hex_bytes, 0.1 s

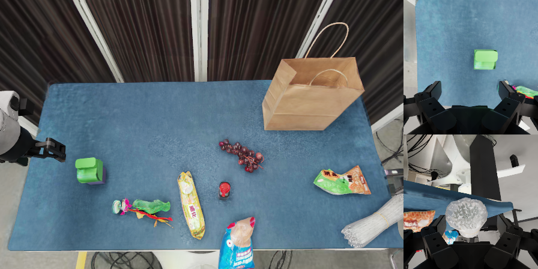R 592 819 109, -70 59 -41, 49 -3 -87, 75. L -403 617 193, 0 100 0, 99 0 11, 85. Camera 857, -2 92 38, 100 2 0

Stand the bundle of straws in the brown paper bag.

800800800800800800980800800800800800800018
